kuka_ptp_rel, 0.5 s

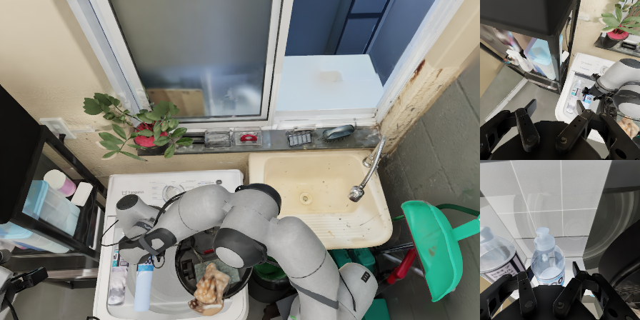R joints 26 47 23 -99 0 136 63, 390 169 194, -30 12 -95, -35 -94 -1, 81. L joints 5 -63 6 -161 1 125 8, 348 390 591, 46 0 -89, 0 -100 0, 88. Camera 51 -84 1406, 45 -17 -88, -35 -93 0

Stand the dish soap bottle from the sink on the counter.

R: PTP_REL {A1 -1.52, A2 1.50, A3 1.12, A4 1.72, A5 1.11, A6 -2.04, A7 -1.72}
R: GRIP(40.2)
